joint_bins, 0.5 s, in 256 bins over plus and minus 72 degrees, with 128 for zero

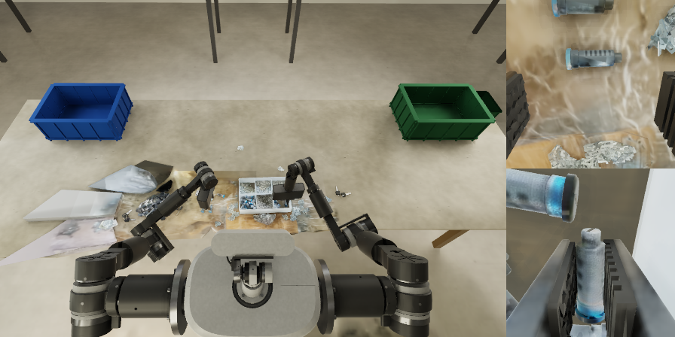R joints -57 88 64 -79 17 108 21, 524 -171 17, 0 1 -100, 10 -99 -1, 12. L joints -119 -90 141 -98 -25 115 -138, 494 200 76, -1 0 -100, 98 -17 -1, 56. Camera -146 1 1275, 57 -1 -82, 0 -100 1

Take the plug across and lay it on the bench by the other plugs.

130 129 128 126 128 132 129 5 128 123 118 125 123 123 124 176
